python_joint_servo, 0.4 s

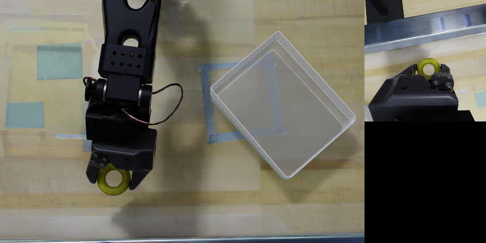R joints 6 21 -18 59 -90, 305 -38 87, 48 -6 -88, -14 -99 -1, 38. Camera 369 42 810, -19 -1 -98, -3 100 -1
arm.servo_j([0.112, 0.362, -0.319, 1.024, -1.564])
arm.gripper.move(0.038)

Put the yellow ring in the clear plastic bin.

arm.servo_j([-0.091, 0.225, -0.137, 0.982, -1.564])
arm.gripper.move(0.020)
